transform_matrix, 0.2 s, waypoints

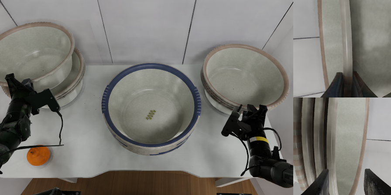R 315 -363 192, 93 -21 -31, 30 -7 95, 30. L 360 425 282, 90 33 -28, -26 -9 -96, 8. Camera -5 -2 804, 51 2 -86, 2 -100 -1
right matrix: 0.220 0.299 0.928 0.315 0.975 -0.070 -0.209 -0.363 0.002 0.952 -0.307 0.192; gripper: 0.030
left matrix: 0.345 -0.265 0.901 0.360 -0.939 -0.086 0.334 0.425 -0.011 -0.961 -0.278 0.282; gripper: 0.008

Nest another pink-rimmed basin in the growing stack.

right matrix: 0.221 0.348 0.911 0.311 0.975 -0.077 -0.207 -0.362 -0.002 0.934 -0.357 0.176
left matrix: 0.345 -0.214 0.914 0.362 -0.939 -0.068 0.338 0.425 -0.010 -0.974 -0.224 0.312; gripper: 0.000
